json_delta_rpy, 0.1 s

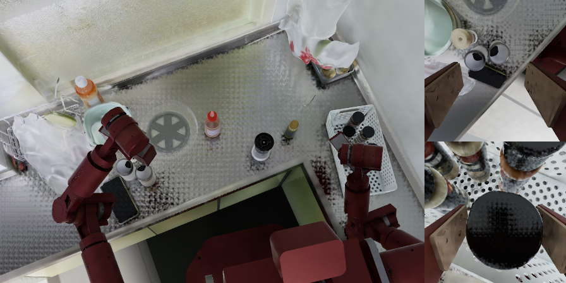R 345 -351 89, 15 -40 -90, -94 -35 0, 54. L 452 307 256, -1 0 -100, -71 -71 1, 54. Camera 66 167 1497, 29 -6 -96, -22 -98 0

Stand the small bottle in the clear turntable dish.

{"right": {"grip": 0.72}, "left": {"grip": 0.71}}
